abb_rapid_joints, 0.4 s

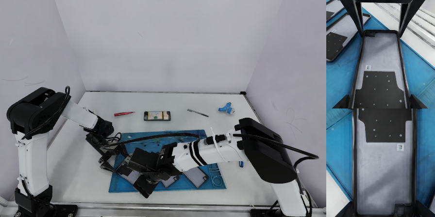R joints 78 124 87 -31 8 18, 126 72 20, 21 33 -92, 85 -52 1, 74. L joints -21 118 56 -46 58 111, 193 178 16, -45 -74 -51, -85 52 0, 74. Camera -168 5 656, 76 1 -65, 2 -100 1
T_ROB_R: MoveAbsJ [78.0,123.9,87.0,-30.8,8.2,17.5], vmax, fine, tool0;
T_ROB_R: g_MoveTo 73.8;
T_ROB_L: MoveAbsJ [-20.6,117.5,55.5,-46.5,58.4,111.4], vmax, fine, tool0;
T_ROB_L: g_MoveTo 74.1;

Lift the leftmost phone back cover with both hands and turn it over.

T_ROB_R: MoveAbsJ [78.0,119.5,94.6,-41.8,8.2,17.2], vmax, fine, tool0;
T_ROB_R: g_MoveTo 68.9;
T_ROB_L: MoveAbsJ [-20.3,107.8,59.6,-60.9,58.6,111.9], vmax, fine, tool0;
T_ROB_L: g_MoveTo 69.1;
